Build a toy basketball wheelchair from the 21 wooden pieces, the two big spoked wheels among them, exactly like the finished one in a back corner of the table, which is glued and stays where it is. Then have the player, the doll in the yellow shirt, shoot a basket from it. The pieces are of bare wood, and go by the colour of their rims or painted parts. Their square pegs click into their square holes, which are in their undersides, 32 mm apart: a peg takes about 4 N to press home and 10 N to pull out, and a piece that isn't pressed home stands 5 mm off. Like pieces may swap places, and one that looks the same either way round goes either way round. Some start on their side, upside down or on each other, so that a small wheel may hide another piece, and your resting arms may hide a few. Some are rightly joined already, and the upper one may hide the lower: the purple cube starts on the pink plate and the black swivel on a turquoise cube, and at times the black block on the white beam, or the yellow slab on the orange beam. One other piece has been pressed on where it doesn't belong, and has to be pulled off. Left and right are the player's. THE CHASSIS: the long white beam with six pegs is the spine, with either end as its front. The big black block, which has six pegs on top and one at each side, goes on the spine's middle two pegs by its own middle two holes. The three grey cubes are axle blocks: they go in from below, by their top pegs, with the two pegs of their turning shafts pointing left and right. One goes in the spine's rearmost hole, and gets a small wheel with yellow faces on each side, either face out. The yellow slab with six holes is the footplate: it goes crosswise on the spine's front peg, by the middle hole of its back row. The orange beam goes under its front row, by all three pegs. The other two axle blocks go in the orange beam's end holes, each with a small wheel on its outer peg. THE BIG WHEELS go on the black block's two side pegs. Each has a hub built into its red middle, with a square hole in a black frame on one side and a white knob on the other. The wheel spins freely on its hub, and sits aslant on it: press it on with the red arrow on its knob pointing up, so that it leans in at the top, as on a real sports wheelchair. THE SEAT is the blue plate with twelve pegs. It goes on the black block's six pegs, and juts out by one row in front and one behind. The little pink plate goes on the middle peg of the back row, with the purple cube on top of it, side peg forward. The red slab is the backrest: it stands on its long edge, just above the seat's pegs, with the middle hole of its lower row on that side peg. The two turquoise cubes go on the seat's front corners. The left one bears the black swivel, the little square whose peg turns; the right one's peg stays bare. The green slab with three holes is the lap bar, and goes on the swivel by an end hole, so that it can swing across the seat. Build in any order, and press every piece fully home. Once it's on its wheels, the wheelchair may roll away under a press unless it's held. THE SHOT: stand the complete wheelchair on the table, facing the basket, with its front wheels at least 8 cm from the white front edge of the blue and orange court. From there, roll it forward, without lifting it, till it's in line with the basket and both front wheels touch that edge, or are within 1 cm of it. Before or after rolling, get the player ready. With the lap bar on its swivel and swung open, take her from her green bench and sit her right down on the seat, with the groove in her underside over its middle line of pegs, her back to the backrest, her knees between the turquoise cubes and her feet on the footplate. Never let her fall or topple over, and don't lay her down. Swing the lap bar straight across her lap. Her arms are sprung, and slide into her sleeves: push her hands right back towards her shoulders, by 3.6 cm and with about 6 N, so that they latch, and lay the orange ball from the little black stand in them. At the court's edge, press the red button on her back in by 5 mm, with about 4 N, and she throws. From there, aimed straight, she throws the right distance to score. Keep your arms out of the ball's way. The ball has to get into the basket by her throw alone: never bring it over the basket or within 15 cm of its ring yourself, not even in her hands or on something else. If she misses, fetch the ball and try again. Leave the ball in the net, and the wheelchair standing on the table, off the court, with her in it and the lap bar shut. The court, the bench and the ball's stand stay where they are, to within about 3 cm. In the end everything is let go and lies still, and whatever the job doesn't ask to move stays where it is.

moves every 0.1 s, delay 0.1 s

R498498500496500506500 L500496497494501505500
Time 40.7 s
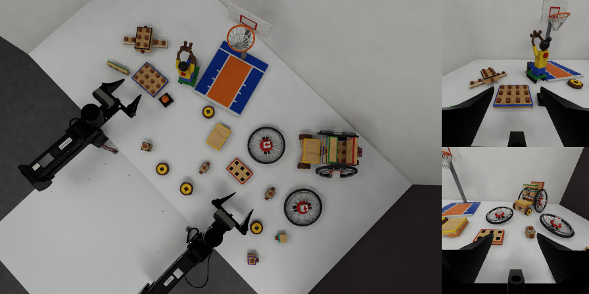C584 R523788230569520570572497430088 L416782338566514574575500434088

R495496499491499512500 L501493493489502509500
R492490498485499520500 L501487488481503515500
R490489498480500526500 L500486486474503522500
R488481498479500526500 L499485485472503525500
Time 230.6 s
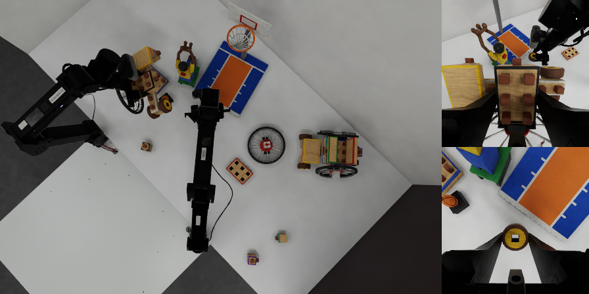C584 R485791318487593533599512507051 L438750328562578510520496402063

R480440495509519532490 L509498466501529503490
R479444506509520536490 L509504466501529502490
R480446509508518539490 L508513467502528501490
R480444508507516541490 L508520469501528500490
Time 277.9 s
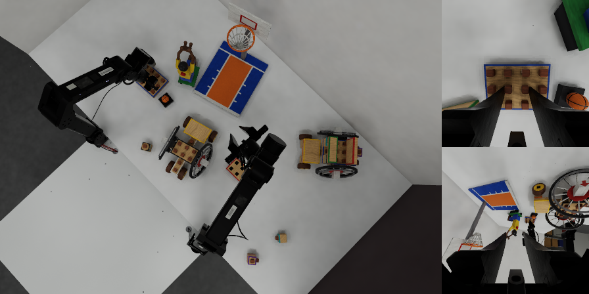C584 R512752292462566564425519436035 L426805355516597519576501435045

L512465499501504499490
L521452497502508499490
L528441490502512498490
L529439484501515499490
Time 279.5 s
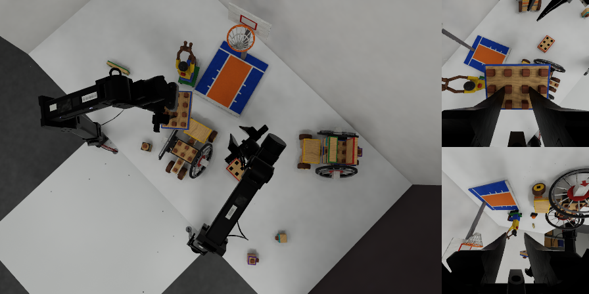C584 R512752292462566564425519436035 L464741303545589500488506401045

L502544446500523514490
L498549447500523515490
L497541461499517511490
L497533473499512507490
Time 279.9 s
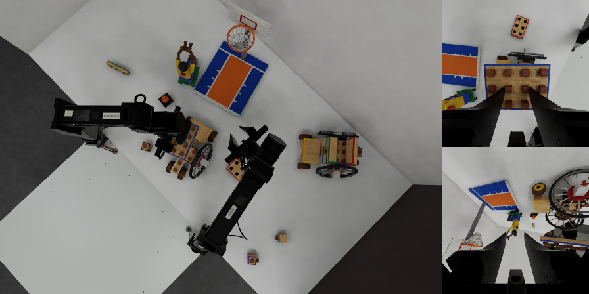C584 R512752292462566564425519436035 L464759281524596488456500410045

L499517487500506503490
L500507493499503501490
L501501498
L500501498
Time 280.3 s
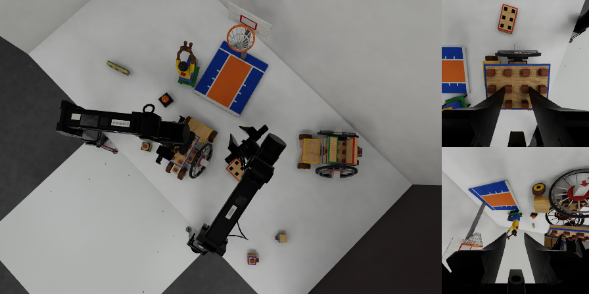C584 R512752292462566564425519436035 L464764279521597488452499412045

L500500498
L500500498
L500499497
L500499497
hold
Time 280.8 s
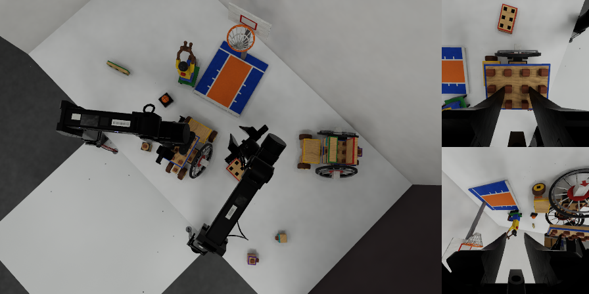C584 R512752292462566564425519436035 L464764278521597487452499412045

hold
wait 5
L501503499
L502505498
L504508497
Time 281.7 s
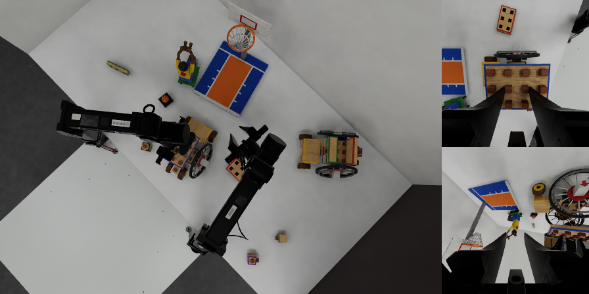C584 R512752292462566564425519436035 L464764278521597486451498413045

L505509497500500499490
L505508498
L505506499
L503516499
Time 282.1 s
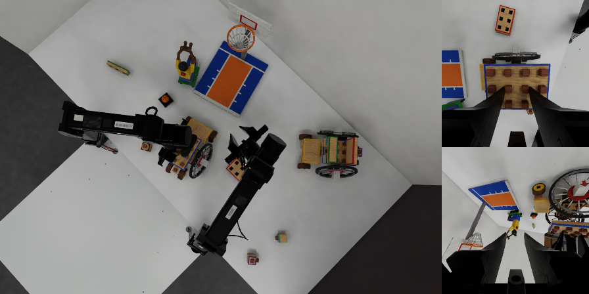C584 R512752292462566564425519436035 L466767277522597486451499413045

L501528499
L501527500
L503519500
L504511500
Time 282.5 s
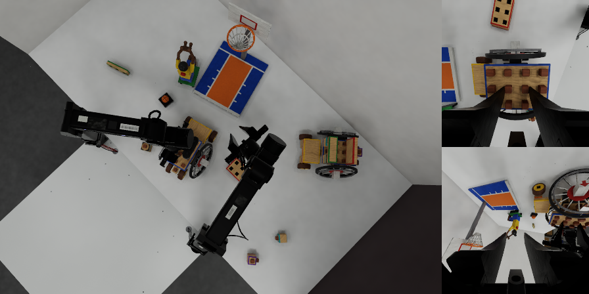C584 R512752292462566564425519436035 L465776276520597486451498413045

L503507500
L502503501
L500502501
hold
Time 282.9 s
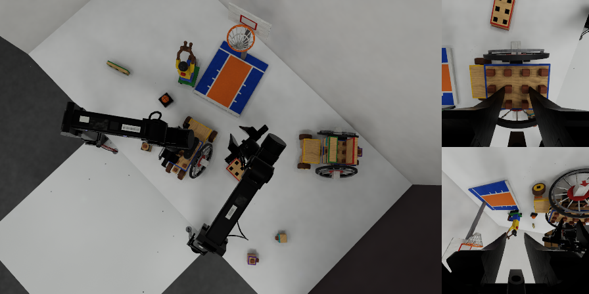C584 R512752292462566564425519436035 L466779276521597486451498413045

hold
L501501501
hold
L500501501
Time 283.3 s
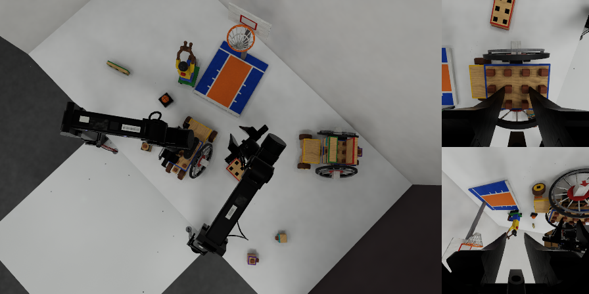C584 R512752292462566564425519436035 L466779276522597486451498413045

L500502501
L500503501
L501503501
L500502501
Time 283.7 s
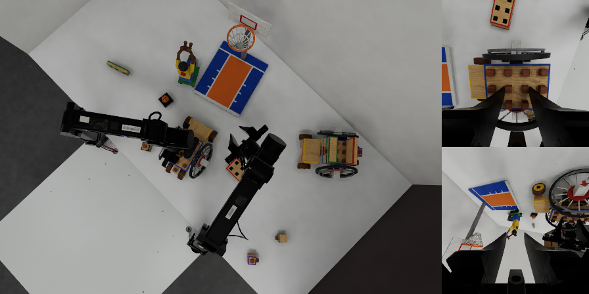C584 R512752292462566564425519436035 L466780276522597486451498413045

L500502501
L500503501
L500504500
L500502500
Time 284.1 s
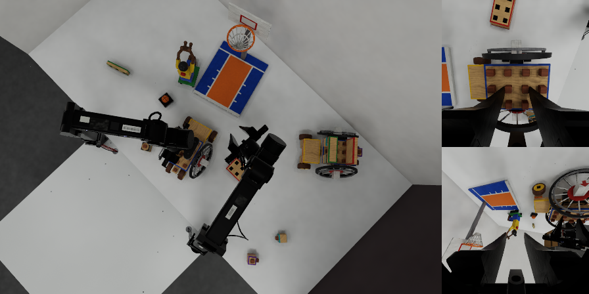C584 R512752292462566564425519436035 L466781276522597486451499413045

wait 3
L498504501501500502490
L496508501501500503490
L494511501502500505490
L492513501502500506490
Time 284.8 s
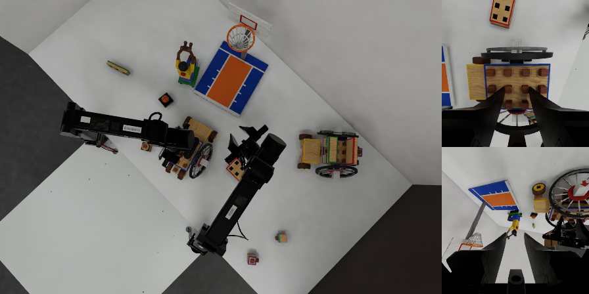C584 R512752292462566564425519436035 L466781276522597486451499413045

L490516502502500507490
L488519502502500508490
L486522502502500509490
L485524503502500511490
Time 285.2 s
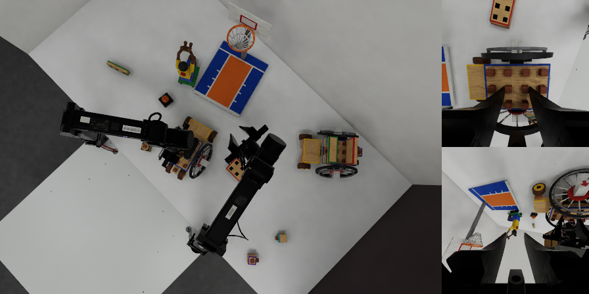C584 R512752292462566564425519436035 L466781276523597487452499413045

L483527503502500512490
L481530503502500514490
L479532504503501515490
L477535504503501516490
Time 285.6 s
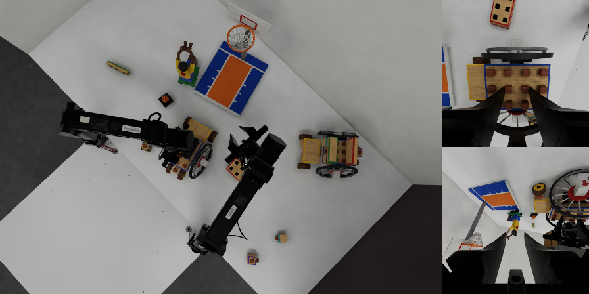C584 R512752292462566564425519436036 L466782276522596486452499412045

L475538504504501517490
L473541504504501519490
L473540504503501519490
L473537504502501519490
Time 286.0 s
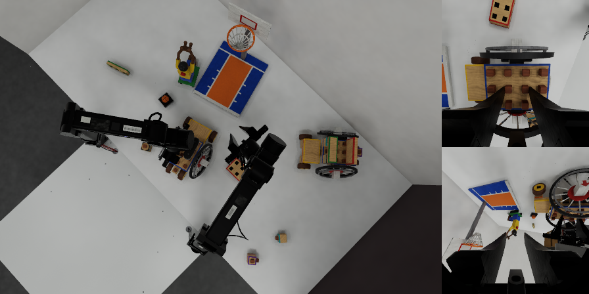C584 R512752292462566564425519436036 L466783276522597487452499412045

L500500500500500500490
L500500500500500500490
L499511504501500503490
L499510503500500503490
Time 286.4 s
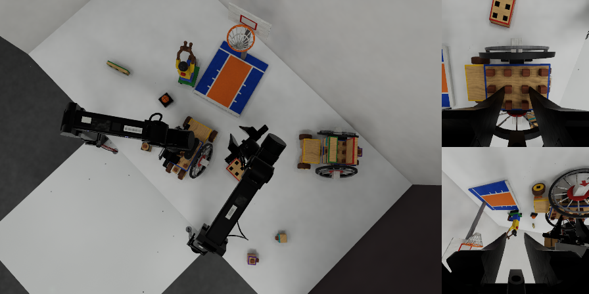C584 R512752292462566564425519436036 L466783276522597487452499413045

L498510503500500503490
L497510501500500503490
L497508500500501503490
L496507500500501504490
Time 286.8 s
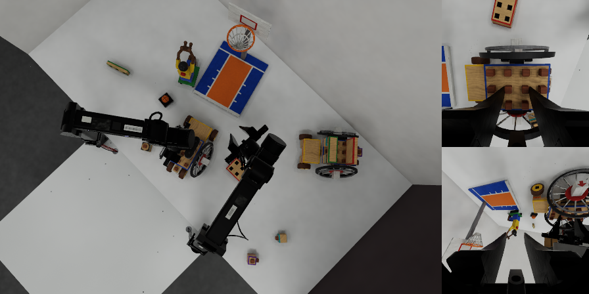C584 R512752292462566564425519436036 L467783277523596487452499412045

L496506499500501504490
L496505499500501503490
L496505499500501503490
L496505499500501503490
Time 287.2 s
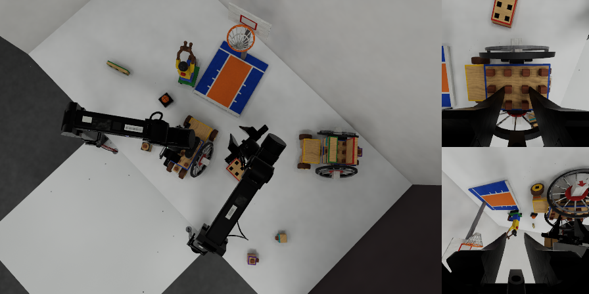C584 R512752292462566564425519436036 L467783277522597487452499412045

L496505499500501503490
L495505499500501503490
L495505499500501503490
L496505499500501503490
L496505499
L497504499
L497504499
L497502499
L497500499
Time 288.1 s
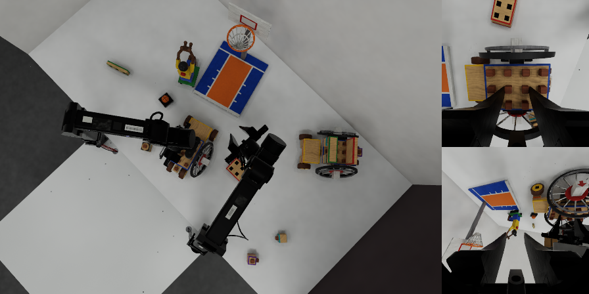C584 R512752292462566564425519436036 L467783277522597487452499412045

L497501499
L497501499
L497501499
L497501499
L497501499
L497501499
L497501499
L497501499
L497501499
L497501499
L497501499
L498501499
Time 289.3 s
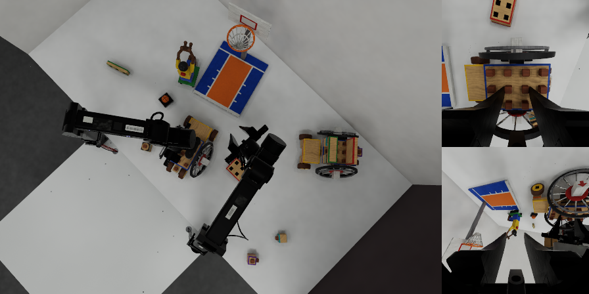C584 R512752292462566564425519436036 L467783277521597487451499413045

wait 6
L499498501
L499496501
L499497501
L500497501
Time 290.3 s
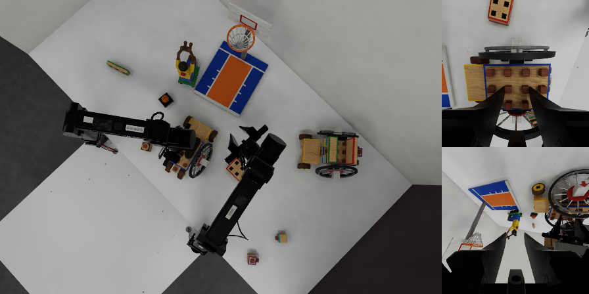C584 R512752292462566564425519436036 L466783277519597487450498413045

L501497501
L501497501
L501497501
L501497501
L501497501
L501497501
L501498501
L502498501
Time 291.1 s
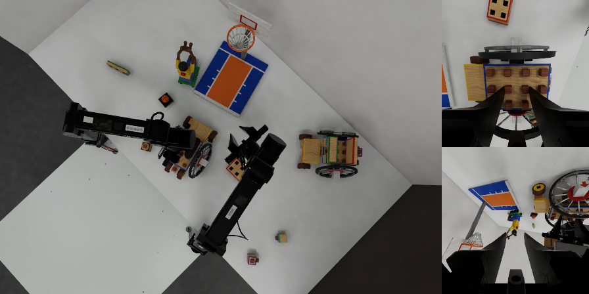C584 R512752292462566564425519436036 L466783277519597486450498414045

L502498501
L502498501
L502499501
L502499501
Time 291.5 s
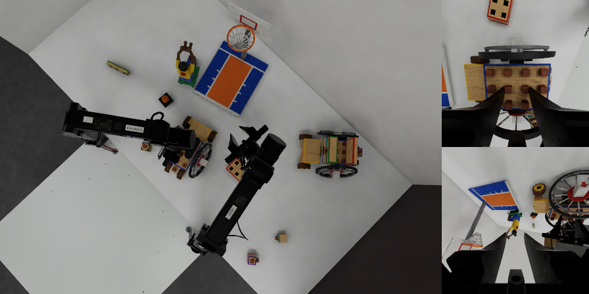C584 R512752292462566564425519436036 L466783277519597487451498413045

L502499501
L502499501
L502499501
L502499501
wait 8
L500500500
L499500501501500501490
L497503502501500502490
L495507502501500504490
L493510501501500505490
L491512501501500506490
L488515501501500507490
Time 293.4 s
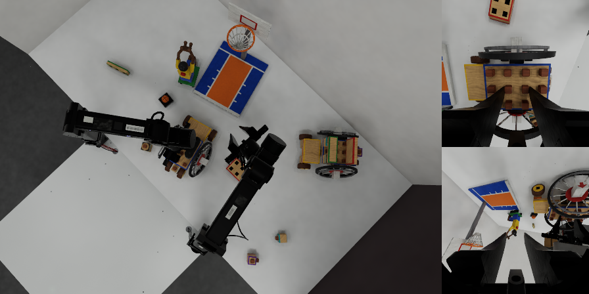C584 R512752292462566564425519436036 L466783277519597488451498413045

L486518501501500509490
L484520501501500510490
L482523501501500512490
L480525501502500513490
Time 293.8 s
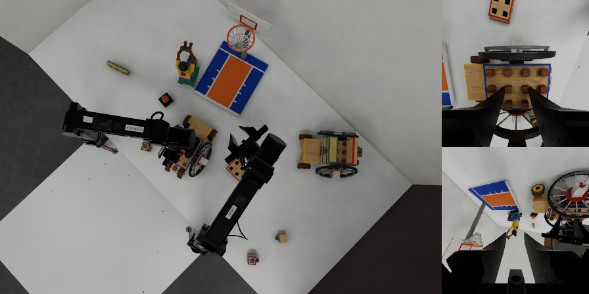C584 R512752292462566564425519436036 L466783278519597488451499413045

L477528502502500514490
L475530502502500516490
L473533502502501517490
L471536503502501519490
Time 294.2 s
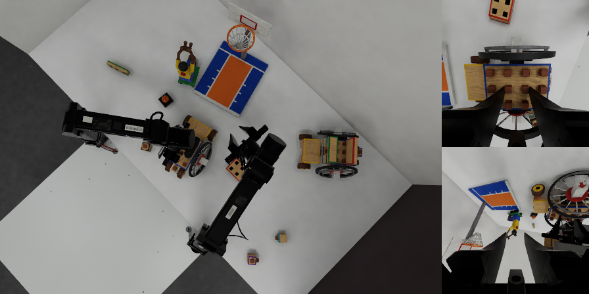C584 R512752292462566564425519436036 L466783277519597487451498413045

L469539503503501520490
L469538503503501520490
L468540503503501521490
L466543503503501522490
L464544503503501523490
L464543503502501523490
L464543503500501524490
L464542503502501525490
L464542503505501526490
L464543503507501524490
L464543503507500521490
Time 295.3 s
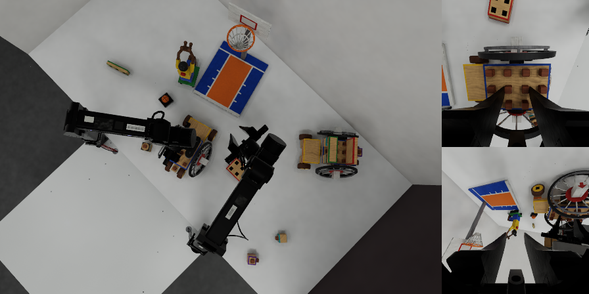C584 R512752292462566564425519436036 L466783278518598488451498413045

L465544503505500519490
L466544504503501518490
L465544504501501519490
L465543504499501521490
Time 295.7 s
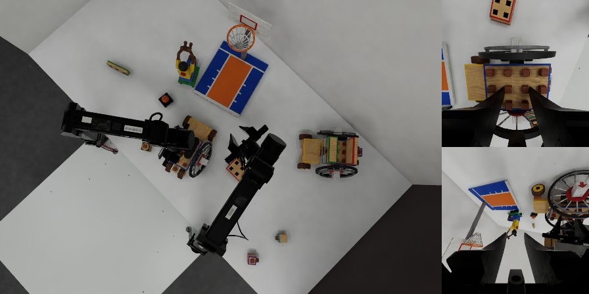C584 R512752292462566564425519436036 L466783277522597487452499412045

L465543504500502525490
L464542503501502527490
L463543503504501525490
L463543503506501523490
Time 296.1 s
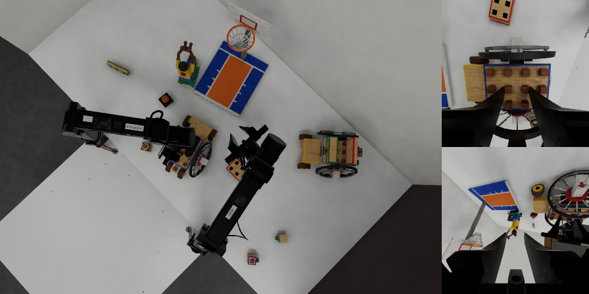C584 R512752292462566564425519436036 L466783277520597485451496413045

L464543503506501522490
L464543504505502522490
L464543504505502522490
L464543504505501522490
